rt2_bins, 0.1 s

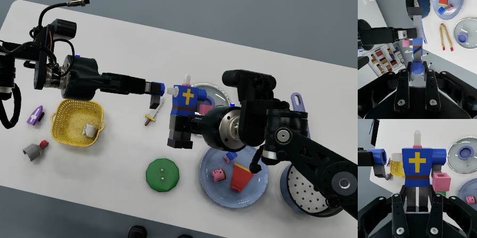R 388 -4 328, 20 54 -82, 22 -84 -50, 45. L 429 70 378, 22 -83 -50, 25 55 -80, 26. Camera 205 -28 992, 27 5 -96, 19 -98 0

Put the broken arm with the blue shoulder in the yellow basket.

0 128 128 127 128 128 128 254 128 140 116 139 131 132 255
